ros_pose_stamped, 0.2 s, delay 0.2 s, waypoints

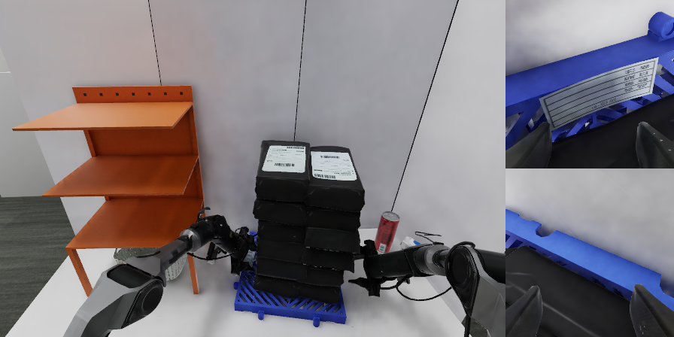R 443 -326 75, 55 38 -74, -83 17 -53, 59. L 509 -27 60, 27 -48 -84, 89 -20 41, 58. Camera -90 -22 683, 89 -2 -45, -3 -100 -1
right_pose: {position: {x: 0.4435, y: -0.3261, z: 0.0749}, orientation: {x: -0.640, y: 0.680, z: -0.054, w: 0.354}}
right_gripper: {position: 0.0590}
left_pose: {position: {x: 0.5087, y: -0.0274, z: 0.0596}, orientation: {x: 0.775, y: 0.563, z: -0.031, w: 0.284}}
left_gripper: {position: 0.0578}

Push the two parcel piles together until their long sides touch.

right_pose: {position: {x: 0.4285, y: -0.3257, z: 0.0799}, orientation: {x: -0.629, y: 0.702, z: -0.088, w: 0.320}}
right_gripper: {position: 0.0600}
left_pose: {position: {x: 0.5087, y: -0.0274, z: 0.0636}, orientation: {x: 0.775, y: 0.570, z: 0.014, w: 0.274}}
left_gripper: {position: 0.0582}
